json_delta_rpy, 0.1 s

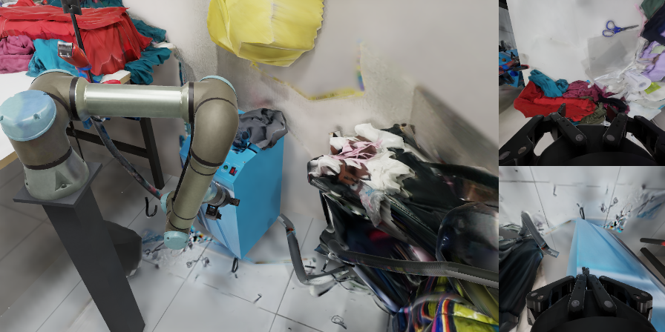R 374 -641 -409, 61 -15 -78, 24 97 1, 0. L 374 323 426, 48 -2 -88, 3 100 -1, 87. Camera -635 -864 652, 75 11 -65, 13 -99 -1

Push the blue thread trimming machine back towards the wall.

{"right": {"position": {"x": -0.1, "y": -2.0, "z": 1.0}}}
